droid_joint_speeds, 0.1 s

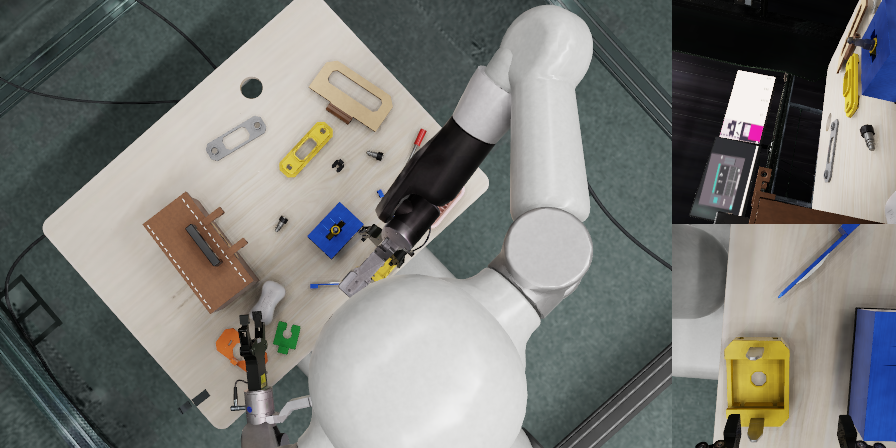R joints 77 44 -136 -128 52 44 -11, 146 -110 73, -1 23 -97, 99 11 2, 68. L joints 37 33 20 -80 75 -20 55, 214 177 107, 81 -59 1, -13 -20 -97, 60. Camera 182 -22 1421, 5 -4 -100, -67 -74 0

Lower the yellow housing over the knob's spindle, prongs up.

[-0.07, 0.05, -0.07, -0.01, -0.06, -0.05, -0.05, 0.03, 0.00, 0.00, 0.00, 0.00, 0.00, 0.00, 0.00, 0.12]
